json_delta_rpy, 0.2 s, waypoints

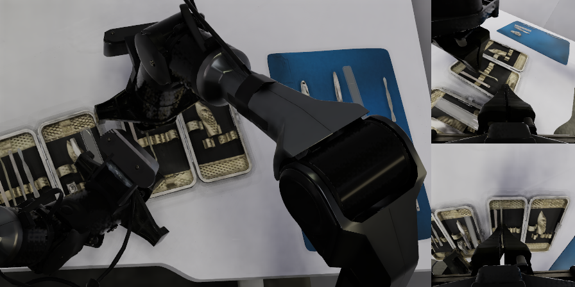R 320 -124 35, 0 1 -100, 25 -97 -1, 2. L 243 -134 18, 46 -64 -62, -76 -65 11, 0. Camera 2 -13 851, 32 -23 -92, -6 -97 22

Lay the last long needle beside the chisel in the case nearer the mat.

{"right": {"position": {"x": -0.6, "y": -0.8, "z": -8.6}, "rotation": {"roll": -0.1, "pitch": 0.1, "yaw": -0.6}, "grip": 0.00}, "left": {"position": {"x": -2.0, "y": 3.2, "z": -6.0}, "rotation": {"roll": 1.5, "pitch": 1.2, "yaw": 0.7}}}
